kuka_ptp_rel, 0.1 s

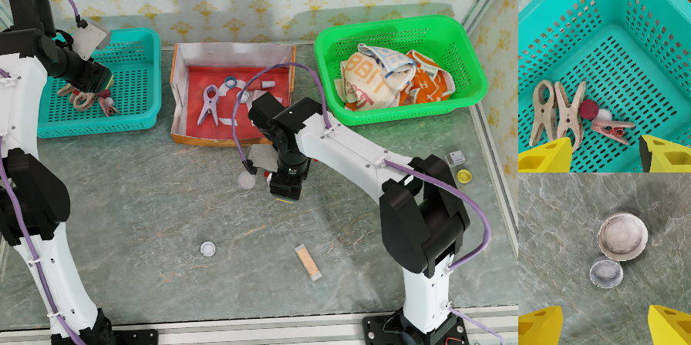R joints 35 118 93 -66 1 -36, 317 -80 69, -1 -1 -100, 95 -32 0, 56. L joints 10 133 131 -59 12 39, 562 333 158, 49 -16 -86, -55 -82 -16, 44. Camera 1 -2 858, 39 -1 -92, -6 -100 -1

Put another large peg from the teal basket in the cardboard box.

R: GRIP(56.7)
L: PTP_REL {A1 0.71, A2 0.67, A3 0.64, A4 -0.04, A5 0.37, A6 0.95}
L: GRIP(44.4)
